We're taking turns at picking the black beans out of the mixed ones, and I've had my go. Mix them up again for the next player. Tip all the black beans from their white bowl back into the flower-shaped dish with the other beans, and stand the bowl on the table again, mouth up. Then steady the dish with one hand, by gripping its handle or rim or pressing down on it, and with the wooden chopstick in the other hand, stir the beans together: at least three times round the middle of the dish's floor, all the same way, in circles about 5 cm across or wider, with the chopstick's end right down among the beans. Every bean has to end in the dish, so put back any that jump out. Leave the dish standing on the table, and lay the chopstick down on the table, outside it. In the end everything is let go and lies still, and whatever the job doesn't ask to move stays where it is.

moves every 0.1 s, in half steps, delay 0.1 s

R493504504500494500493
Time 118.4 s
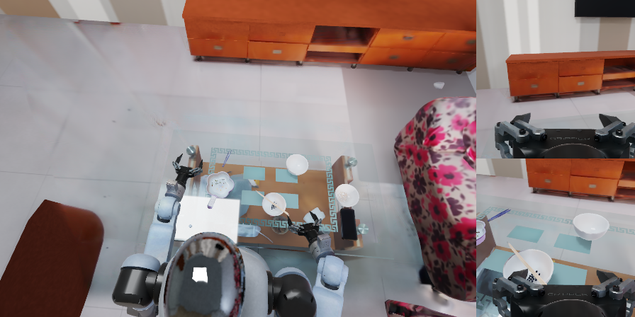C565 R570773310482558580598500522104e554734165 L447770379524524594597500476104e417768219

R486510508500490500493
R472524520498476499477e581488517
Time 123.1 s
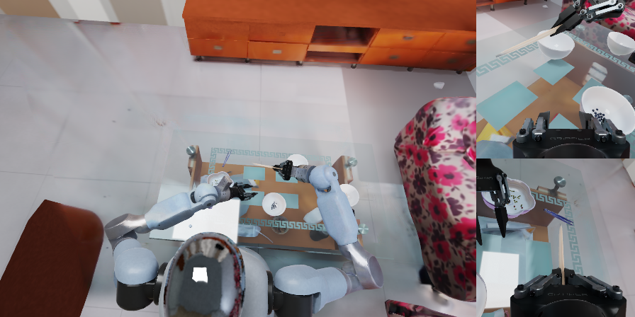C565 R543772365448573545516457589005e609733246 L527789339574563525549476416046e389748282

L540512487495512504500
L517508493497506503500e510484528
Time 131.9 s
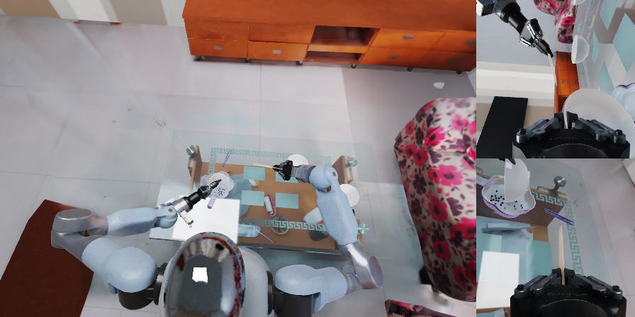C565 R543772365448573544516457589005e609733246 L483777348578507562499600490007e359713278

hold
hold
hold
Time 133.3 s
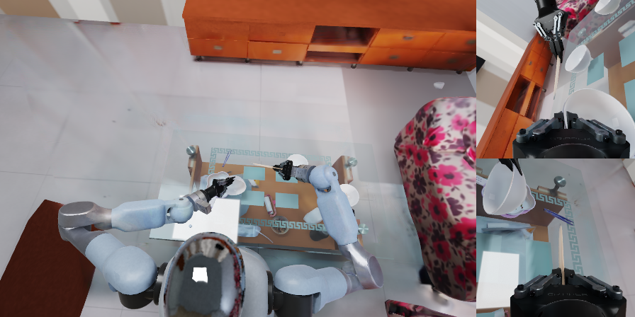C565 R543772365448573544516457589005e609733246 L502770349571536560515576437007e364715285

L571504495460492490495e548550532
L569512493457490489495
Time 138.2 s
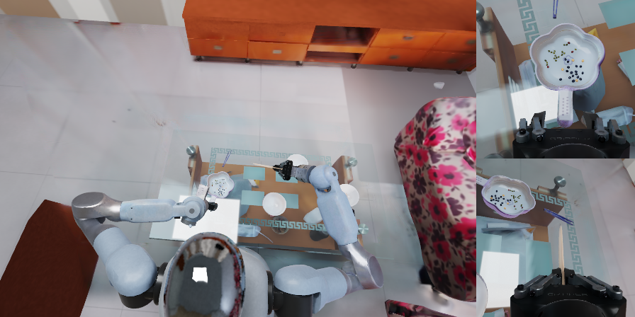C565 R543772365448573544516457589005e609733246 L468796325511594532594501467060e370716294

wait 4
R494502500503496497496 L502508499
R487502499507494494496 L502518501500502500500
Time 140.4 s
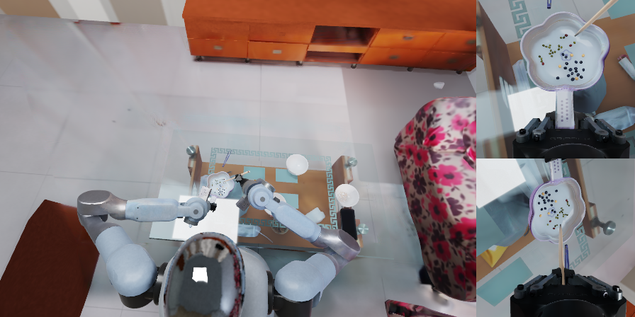C565 R500778355471576558427443538005e598740266 L470807327512594532593500464028e373717296

R486522494503494495496
R496522495 L500502500
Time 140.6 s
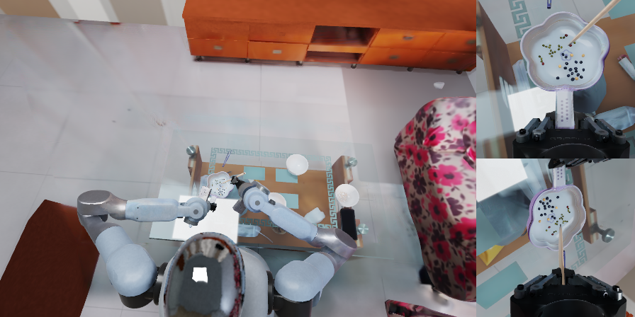C565 R495781354471575559423445531005e596741267 L470807327512594532593500464028e373717296

R500512500
R499506498 Le504494507
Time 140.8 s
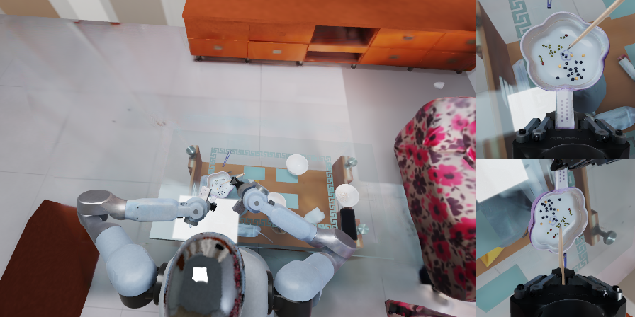C565 R495782353471575559422445531005e596741267 L470807327513594532593500465028e373716296

Le504494507
hold
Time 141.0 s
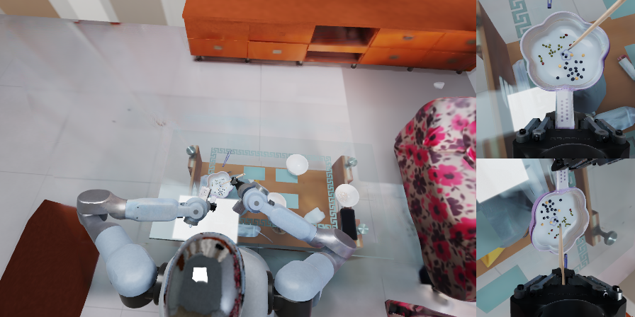C565 R495783353471576559422445531005e596741267 L470807327513594532594500465028e373716296

hold
hold
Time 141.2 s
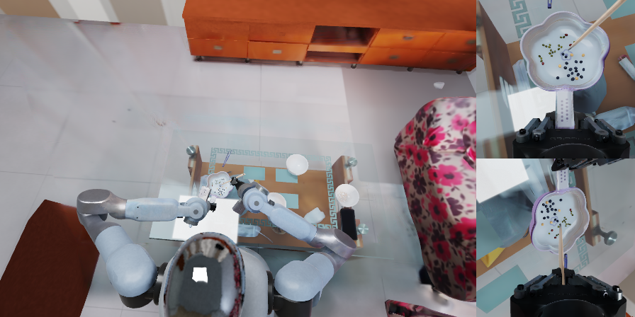C565 R495783353471575559422445531005e595742267 L470807327512594532593500465028e373716297

R496510507
R492516517
R487524512
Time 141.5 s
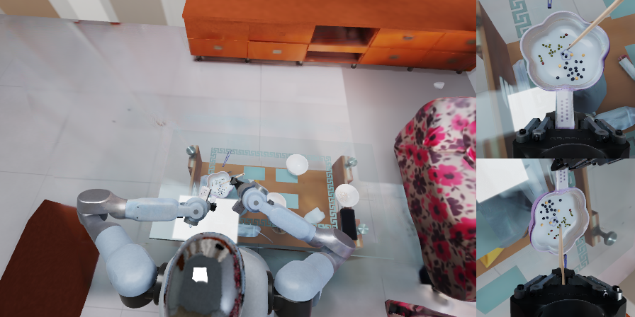C565 R494784354470576558422445531005e595742267 L470807327512594532594500465028e373716297

R485528504
R487524489
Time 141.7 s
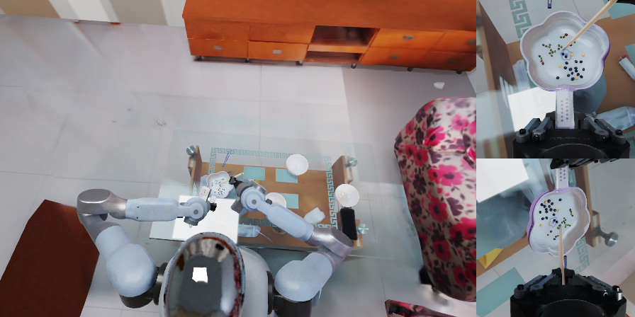C565 R493786355470575559422445531005e593743268 L470807327512594532594500465028e373716297

R492518479
R501508473
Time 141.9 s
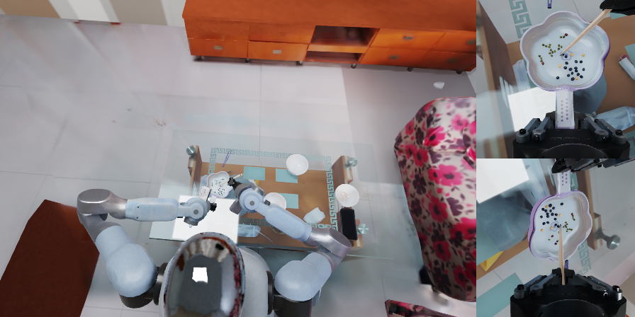C565 R492788354471576559422446531005e592744267 L470807327512594532594500465028e373716297

R507500467
R528500474
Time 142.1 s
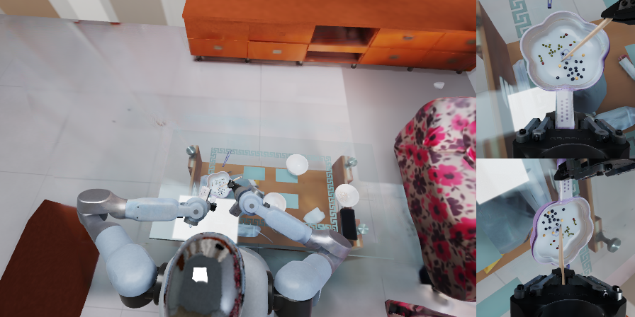C565 R492789351471576558422446531005e593744265 L470807327512594532594500465028e373716297

R538498481
R547498506
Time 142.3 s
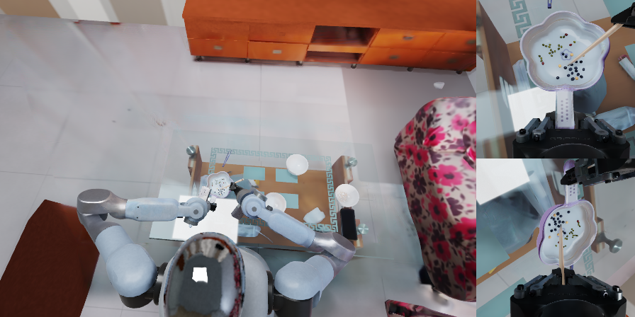C565 R495789349470576558422445531005e596743263 L470807327512594532594500465028e373716297

R546498524
R531500545
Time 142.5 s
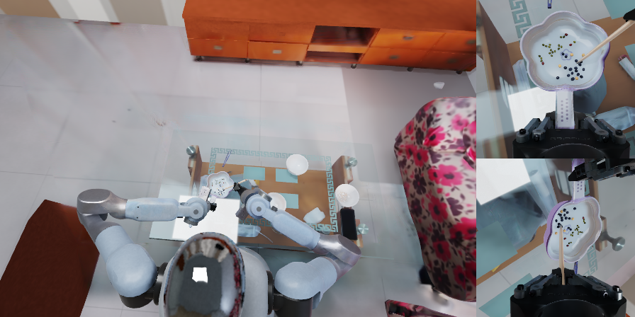C565 R499789349470576558422445531005e599741261 L470807327512594532594500465028e373716297

R512500559
R485498556
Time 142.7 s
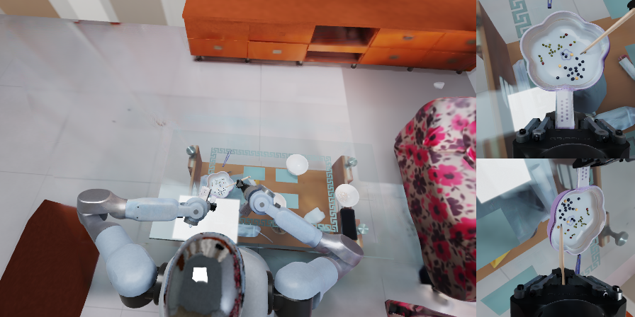C565 R501789354470576558422445531005e599740262 L470807327512594532594500465028e373716297

R468498550
R454500527
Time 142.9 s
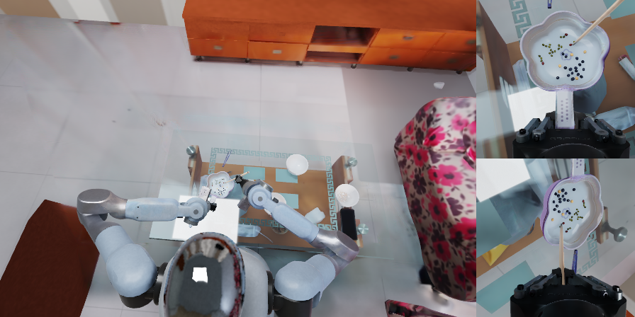C565 R499789359470576558422445531005e596742265 L470807327512594532594500465028e373716297

R448500508
R450500483
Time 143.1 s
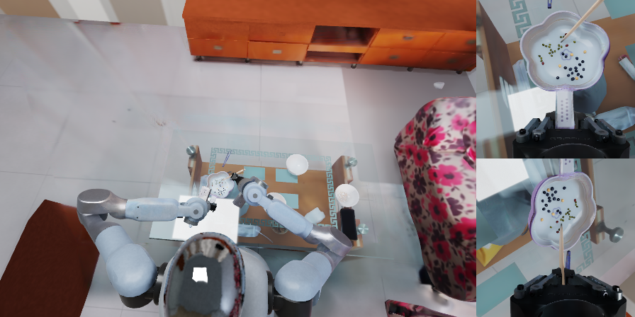C565 R495789362470576558422445531005e593743269 L470807327512594532594500465028e373716297

R457500466
R475498449
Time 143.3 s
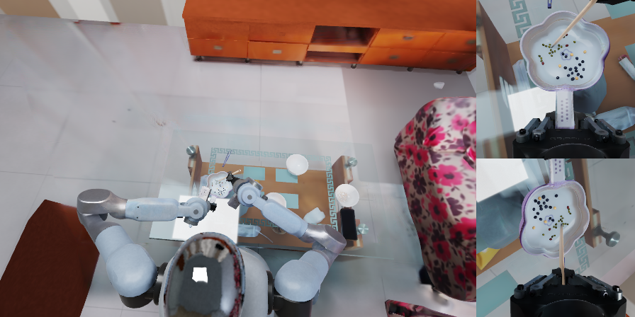C565 R489789360471576559422446532005e588746270 L470807327512594532594500465028e373716297

R489498437
R518498445
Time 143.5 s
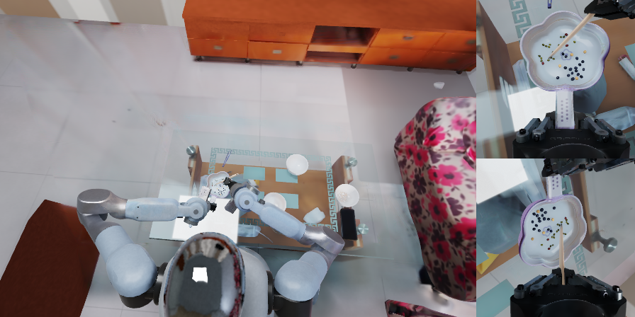C565 R487789354471576559422446532005e588747269 L470807327512594532594500465028e373716297

R537498452
R551498475
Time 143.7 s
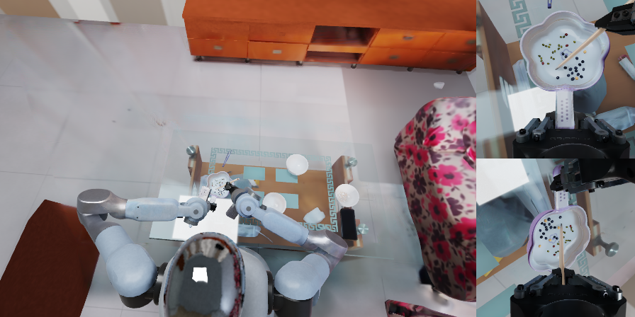C565 R490789349471576558422446531005e592746265 L470807327512594532594500465028e373716297

R556496493
R553496520
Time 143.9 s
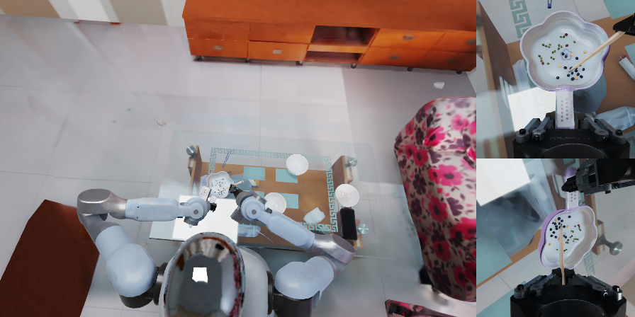C565 R495789347470576558422446531005e596744261 L470807327512594532594500465028e373716297

R546498537
R528498555
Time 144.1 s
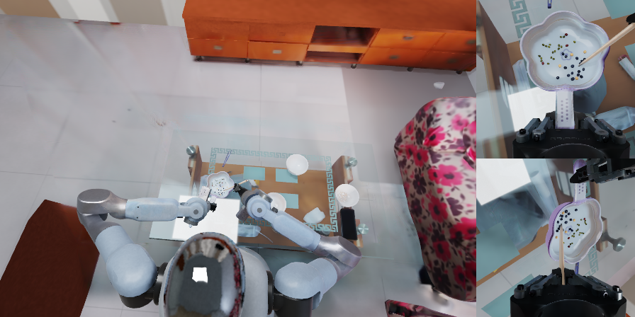C565 R499789349470576558422445531005e599741259 L470807327512594532594500465028e373716297

R514498567
R486498560
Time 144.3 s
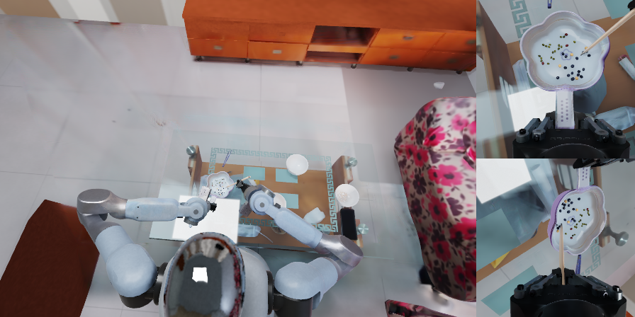C565 R502789354470576558422446531005e599741261 L470807327512594532594500465028e373716297

R468498550
R451500526e449530533
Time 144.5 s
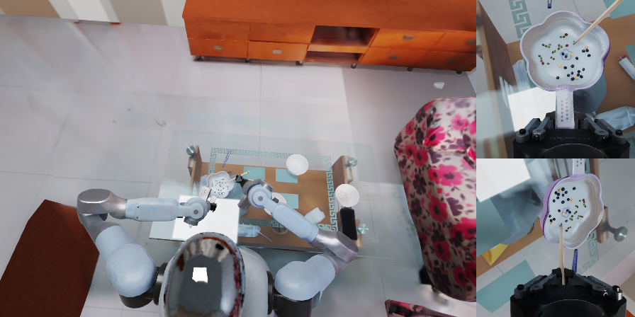C565 R500789359470576558422445531005e597742264 L470807327512594532594500465028e373716297

R444500509e449530527
R447500482
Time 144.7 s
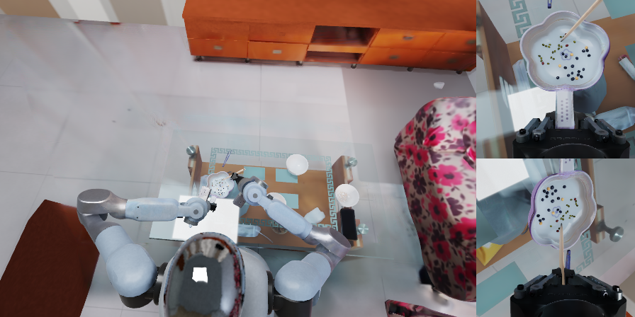C565 R494789362471576559422446531005e591745268 L470807327512594532594500465028e373716297

R457500464
R475498447
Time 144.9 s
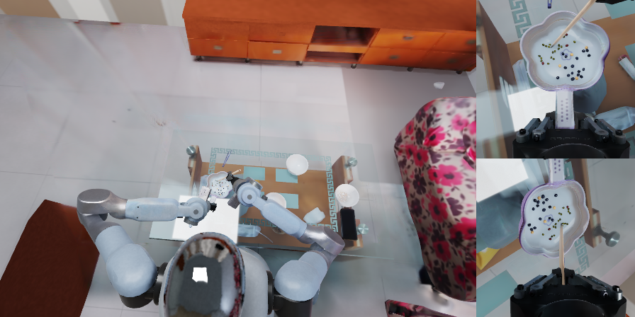C565 R489789360471576559422446532005e587748269 L470807327512594532594500465028e373716297

R488498435
R519500443
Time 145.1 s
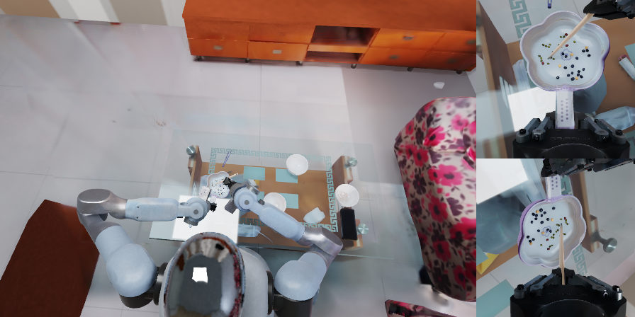C565 R487789354471576559422446532005e587748268 L470807327512594532594500465028e373716297

R536498451
R553496475
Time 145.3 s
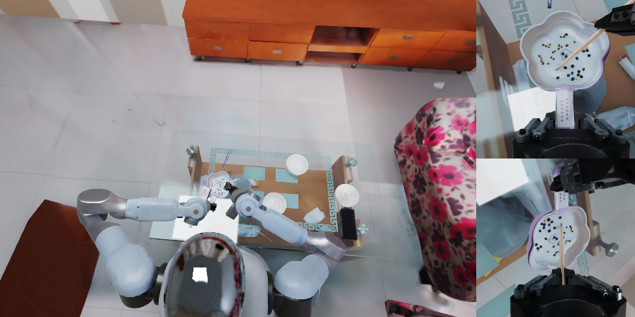C565 R489789349471576558422446531005e591748264 L470807327512594532594500465028e373716297

R558496492
R556498522
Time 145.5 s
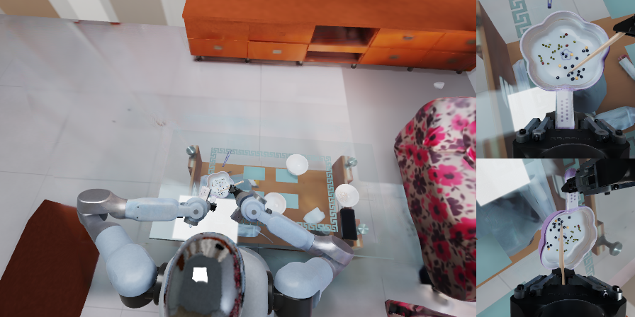C565 R495789346470576558422446531005e595745260 L470807327512594532594500465028e373716297

R548498539
R531498558
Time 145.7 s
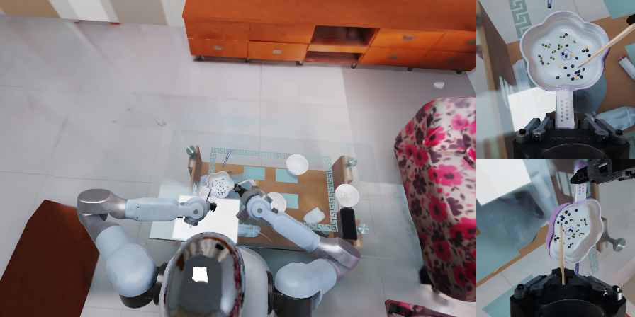C565 R499789347470576558422445531005e599743258 L470807327512594532594500465028e373716297

R515498569
R484498561
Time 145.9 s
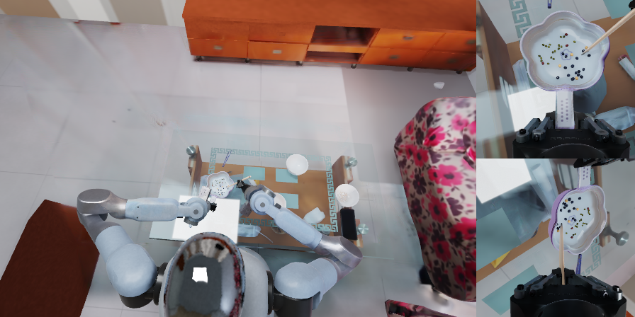C565 R502789353470576558422446531005e599741259 L470807327512594532594500465028e373716297

R467498553e451526541
R447500527e447532533
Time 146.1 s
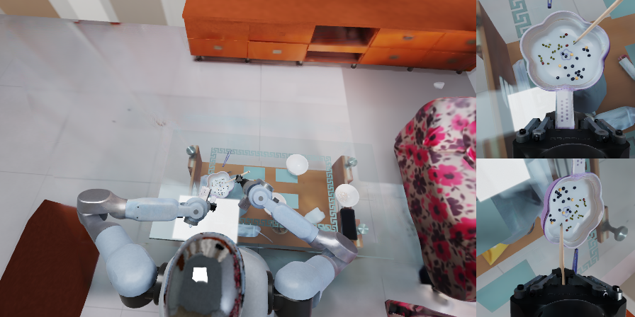C565 R499789360470576558422445531005e595743264 L470807327512594532594500465028e373716297

R443500510
R447500482
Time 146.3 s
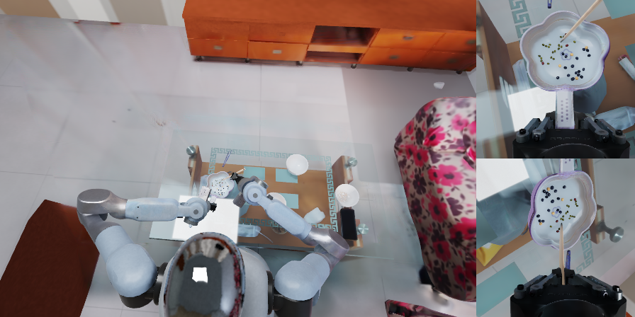C565 R494789362471576558422446531005e590747267 L470807327512594532594500465028e373716297

R456498462
R474498443
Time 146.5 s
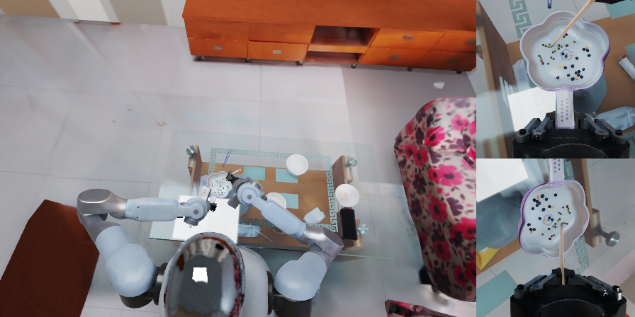C565 R489789360471576559422446532005e586749269 L470807327512594532594500465028e373716297

R488498435
R519498443
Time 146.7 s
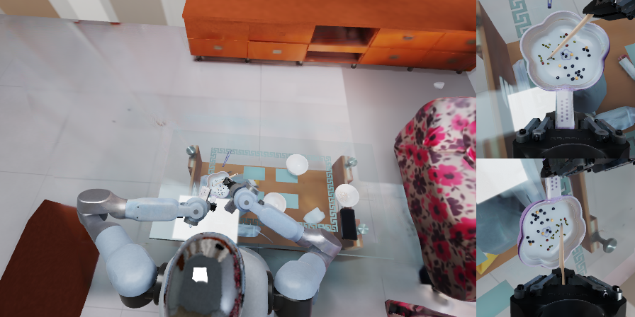C565 R487789354471576559422446532005e586750267 L470807327512594532594500465028e373716297

R538498450
R555496474
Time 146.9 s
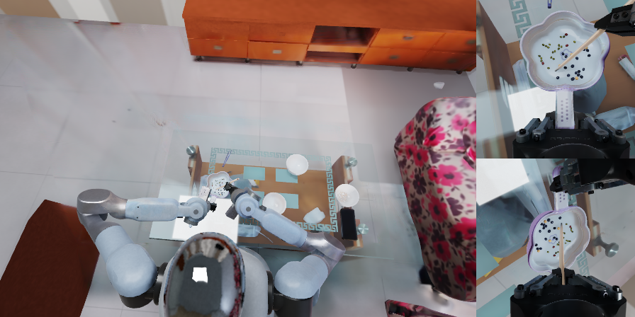C565 R489789348471576558422446531005e590749263 L470807327512594532594500465028e373716297

R560496492
R558496521
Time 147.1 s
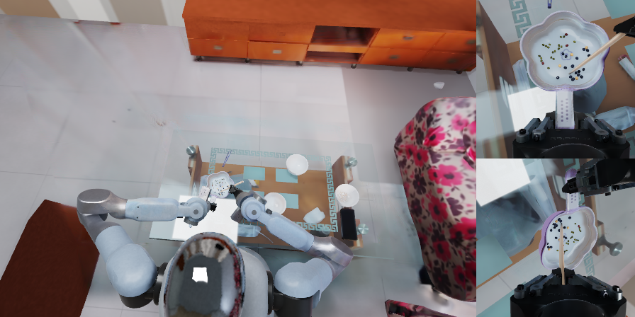C565 R493789346470576558422446531005e594747259 L470807327512594532594500465028e373716297

R549498540
R531498560
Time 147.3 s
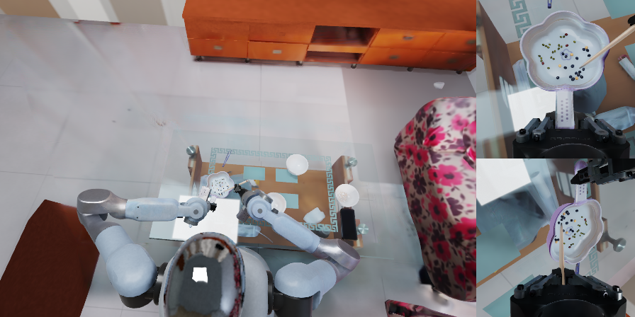C565 R499789347470576558422445531005e598743257 L470807327512594532594500465028e373716297

R515498569
R482498563
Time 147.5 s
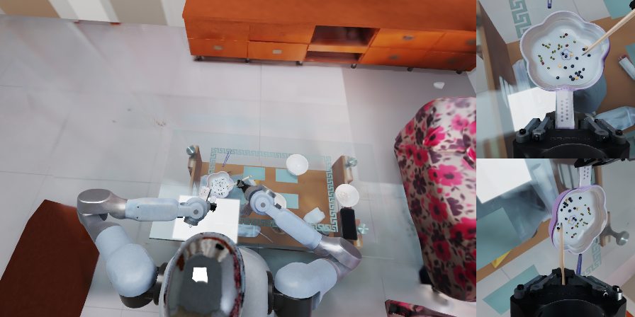C565 R502789353470576558422446531005e599742258 L470807327512594532594500465028e373716297

R466498555
R448500529e446530536
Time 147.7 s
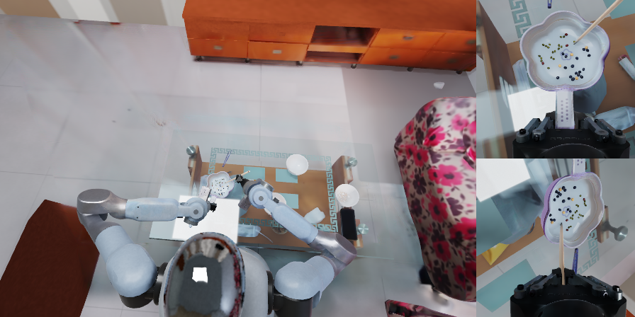C565 R500789360470576558422445531005e594744264 L470807327512594532594500465028e373716297

R441500510e445532528
R442500479
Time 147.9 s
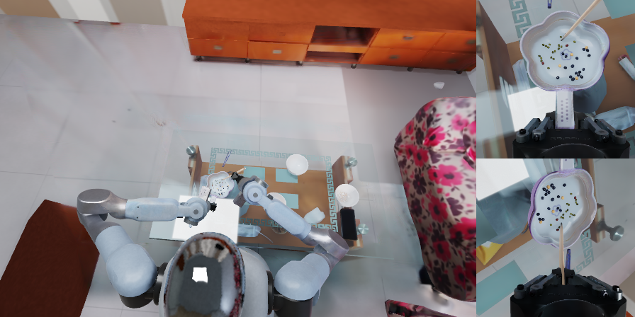C565 R494789363471576559422446531005e589747267 L470807327512594532594500465028e373716297

R453500459
R475486449
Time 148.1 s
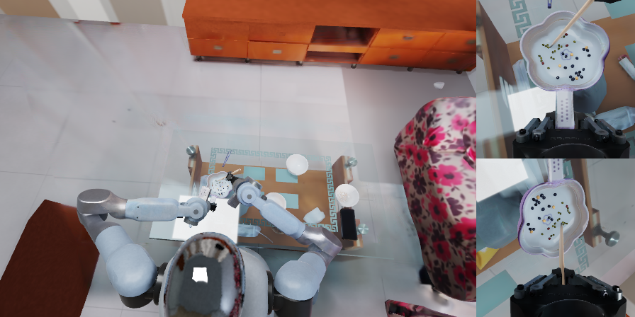C565 R490789361471576559422446532005e586749268 L470807327512594532594500465028e373716297

R494474448
R516456469
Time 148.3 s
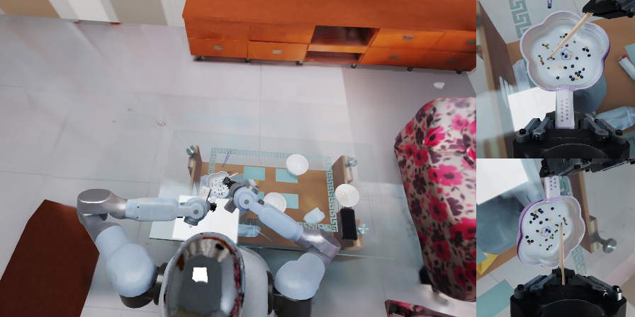C565 R487788355471576558422446532005e585750267 L470807327512594532594500465028e373716297

R524444483
R522444498
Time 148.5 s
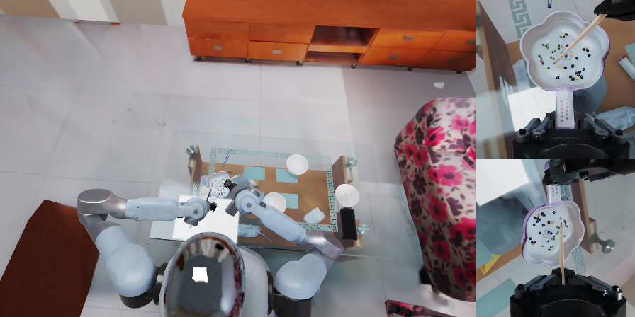C565 R488785352471576558422446532005e587750266 L470807327512594532594500465028e373716297

R513452503
R507474502
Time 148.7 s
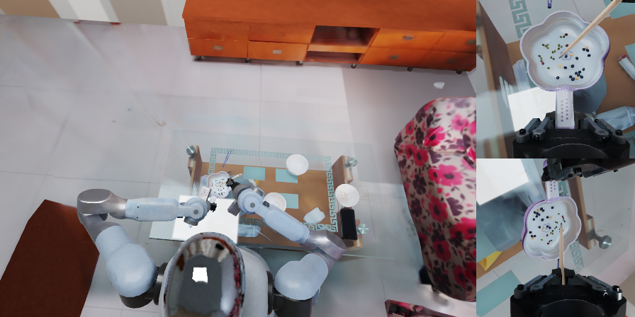C565 R490779351471576558422446532005e589748267 L470807327512594532594500465028e373716297

R503488503e509488510
R502496501e508488508
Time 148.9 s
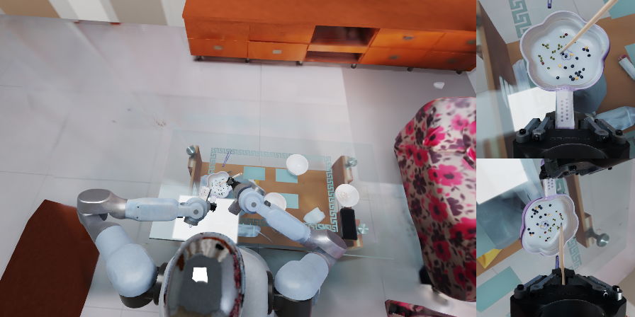C565 R491777351470576558422446532005e589747267 L470807327512594532594500465028e373716297

R502496501
hold
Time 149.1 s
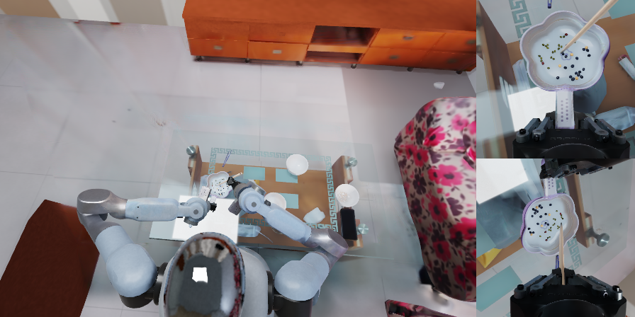C565 R491777351471576558422446531005e590746268 L470807327512594532594500465028e373716297

hold
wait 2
R505498505497502503496 L500500500500500500533
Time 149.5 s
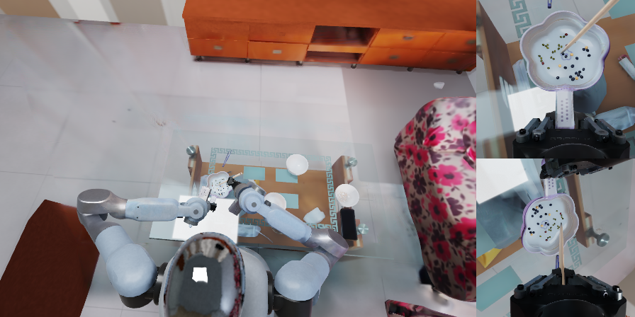C565 R491777351471576558422446531005e590746268 L470807327512594532594500465028e373716297

R512500507493504504496 L500500500500500500533
R533502516482508509496 L500500500500500500528
